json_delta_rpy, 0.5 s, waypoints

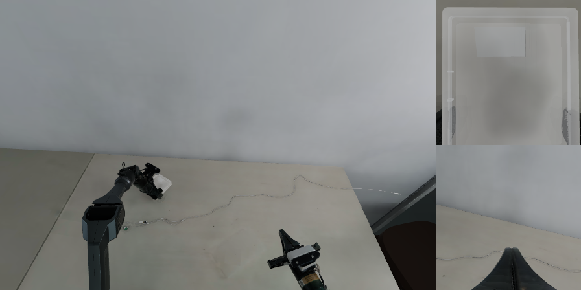R 241 -218 257, 93 34 -12, 35 -94 5, 0. L 505 309 29, 26 -16 -95, -52 -86 1, 94. Camera -60 -3 964, 69 1 -72, 5 -100 3

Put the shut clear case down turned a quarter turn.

{"right": {"position": {"x": -0.9, "y": 0.2, "z": 0.6}, "rotation": {"roll": 0.0, "pitch": -0.1, "yaw": 0.3}}, "left": {"position": {"x": 5.8, "y": 4.3, "z": -12.0}, "rotation": {"roll": -0.7, "pitch": -0.6, "yaw": 1.2}, "grip": 0.88}}
